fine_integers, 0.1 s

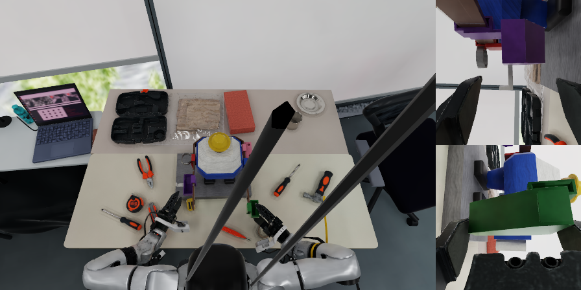R 222 -133 123, 73 68 -7, 9 0 100, 77. L 277 138 109, 89 -45 0, 0 0 -100, 60. Camera -2 0 981, 49 -1 -87, -1 -100 0
22151,-13333,12251,8473,18001,17202,7701,27718,13768,10930,-9540,15475,-15439,6043

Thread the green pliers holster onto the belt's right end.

23180,-13444,12358,8443,18027,17141,3571,27724,13786,10910,-9537,15467,-15447,6062
